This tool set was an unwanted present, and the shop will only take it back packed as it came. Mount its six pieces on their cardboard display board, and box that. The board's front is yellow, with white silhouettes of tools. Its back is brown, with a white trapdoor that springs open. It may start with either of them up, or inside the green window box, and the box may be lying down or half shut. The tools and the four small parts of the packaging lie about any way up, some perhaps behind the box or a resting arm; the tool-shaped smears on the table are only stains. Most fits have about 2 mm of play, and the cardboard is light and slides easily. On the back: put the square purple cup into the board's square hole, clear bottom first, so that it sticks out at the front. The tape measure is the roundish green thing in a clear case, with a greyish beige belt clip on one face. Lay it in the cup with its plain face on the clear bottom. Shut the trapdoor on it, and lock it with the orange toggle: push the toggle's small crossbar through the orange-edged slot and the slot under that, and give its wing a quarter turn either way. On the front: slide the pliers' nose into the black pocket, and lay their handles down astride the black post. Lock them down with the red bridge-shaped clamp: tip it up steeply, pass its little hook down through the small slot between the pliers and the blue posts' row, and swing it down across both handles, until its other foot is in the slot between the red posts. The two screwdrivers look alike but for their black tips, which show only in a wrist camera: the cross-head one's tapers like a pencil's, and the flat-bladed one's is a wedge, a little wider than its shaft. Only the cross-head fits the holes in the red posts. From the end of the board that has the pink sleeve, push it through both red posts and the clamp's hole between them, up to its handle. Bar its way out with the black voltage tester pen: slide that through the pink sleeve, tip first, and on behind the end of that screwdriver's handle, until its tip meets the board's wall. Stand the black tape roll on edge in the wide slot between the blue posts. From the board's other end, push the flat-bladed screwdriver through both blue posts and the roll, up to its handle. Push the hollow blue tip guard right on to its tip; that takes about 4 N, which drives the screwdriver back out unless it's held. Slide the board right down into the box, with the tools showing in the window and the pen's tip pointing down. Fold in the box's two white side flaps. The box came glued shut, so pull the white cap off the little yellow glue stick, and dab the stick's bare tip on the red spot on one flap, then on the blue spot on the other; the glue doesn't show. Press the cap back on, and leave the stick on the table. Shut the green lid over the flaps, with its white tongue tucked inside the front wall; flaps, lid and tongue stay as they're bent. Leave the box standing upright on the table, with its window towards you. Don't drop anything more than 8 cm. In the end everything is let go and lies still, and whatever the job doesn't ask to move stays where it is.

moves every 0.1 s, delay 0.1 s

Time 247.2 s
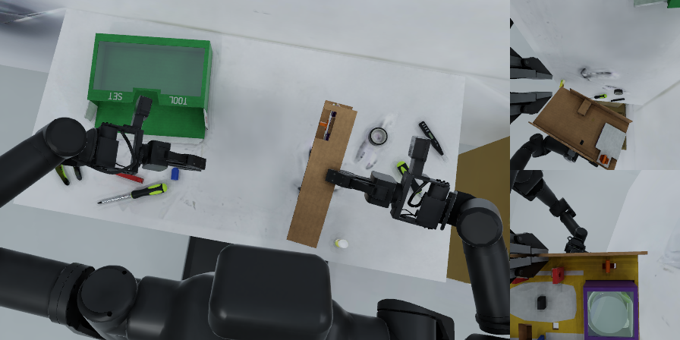C582 R542722279405509529520591537004e618714189 L469749287588547489548412502018e377677245

R500500503522500478497 L431522510502489524500
R496505502520499476497 L431521509502489523500
R492512499517496473496 L431521510502489522500
R490516498514495471496 L429522510503489523500
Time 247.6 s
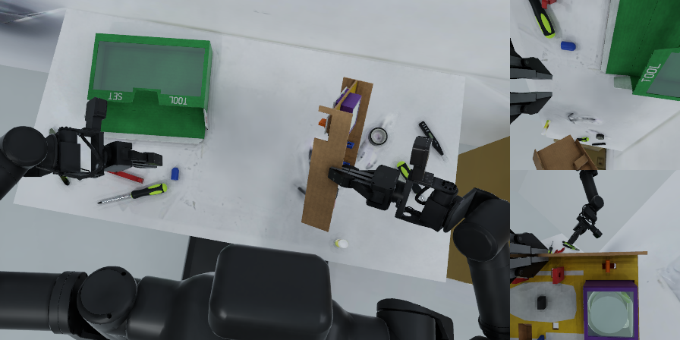C582 R543724280412532534547563562004e619712188 L440758291567574503574433510018e374671233

R486520496510493470497 L430521510503488523500
R483522494507492470497e509493542 L431521509503488523500
R480525494504490470497e503498560 L430522508504488522500e499501483
R477526494503489470497 L430523507504488522500e499503485
